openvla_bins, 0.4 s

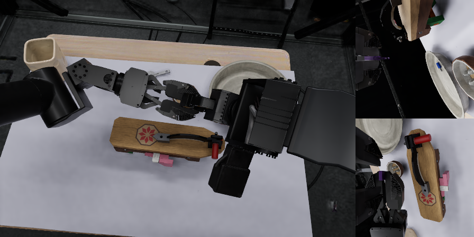R 49 -25 607, -31 -9 95, -91 -26 -32, 40. L 36 -28 637, 96 28 5, 28 -96 0, 7. Camera 759, 0 -41 -91

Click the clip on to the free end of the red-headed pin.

125 127 136 128 128 128 124 128 128 128 128 128 128 0
